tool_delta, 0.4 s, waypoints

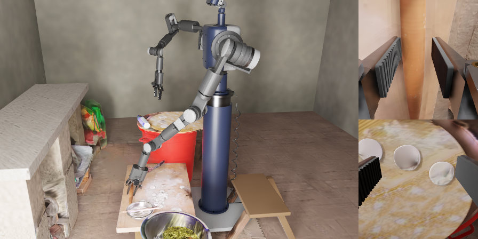R -161 651 2249, -8 100 -4, -43 0 90, 72. L -286 1055 1619, -34 93 11, -94 -33 -10, 32. Camera 1084, 0 34 94, 100 0 0

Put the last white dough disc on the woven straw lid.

R500500500500500500502 L505491441501498514501
